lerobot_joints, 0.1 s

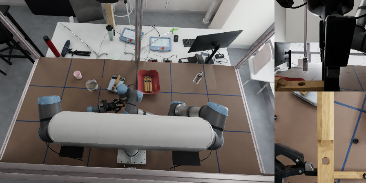R joints 24 -26 94 -116 105 56, 355 91 247, 0 0 -100, 30 -95 0, 26. L joints -22 -111 -78 -215 -90 -14, 354 102 221, 25 -97 1, -97 -25 0, 34. Camera -155 -25 1609, 42 0 -91, 4 -100 2
{"right_j1.pos": 23.9, "right_j2.pos": -25.6, "right_j3.pos": 94.4, "right_j4.pos": -116.5, "right_j5.pos": 105.2, "right_j6.pos": 56.3, "right_grip.pos": 30, "left_j1.pos": -21.6, "left_j2.pos": -111.1, "left_j3.pos": -78.3, "left_j4.pos": -215.1, "left_j5.pos": -90.0, "left_j6.pos": -13.5, "left_grip.pos": 39}

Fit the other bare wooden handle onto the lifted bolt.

{"right_j1.pos": 23.9, "right_j2.pos": -25.5, "right_j3.pos": 94.3, "right_j4.pos": -116.6, "right_j5.pos": 105.2, "right_j6.pos": 56.3, "right_grip.pos": 0, "left_j1.pos": -21.6, "left_j2.pos": -111.2, "left_j3.pos": -78.5, "left_j4.pos": -214.6, "left_j5.pos": -89.8, "left_j6.pos": -13.5, "left_grip.pos": 39}
